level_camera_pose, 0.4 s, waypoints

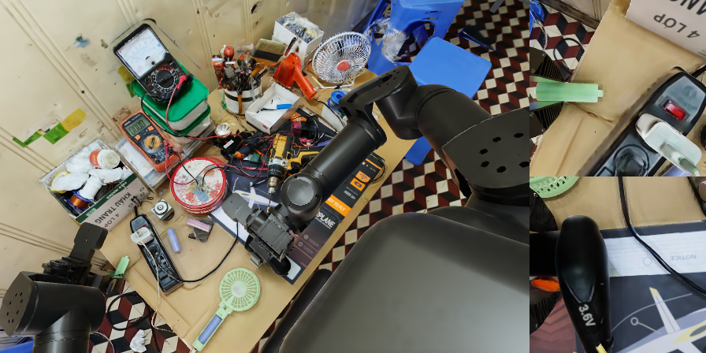R 12 838 147, 1 100 0, 68 0 74, 59. L -382 844 80, 5 98 17, 96 0 -29, 20. Camera 856, 0 92 39, 100 0 0
R503709287501600500568500574059 L405711270505598517596500471020

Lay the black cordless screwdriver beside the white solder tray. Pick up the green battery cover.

R508672292500600500567500574038 L422683269512596524593498463002
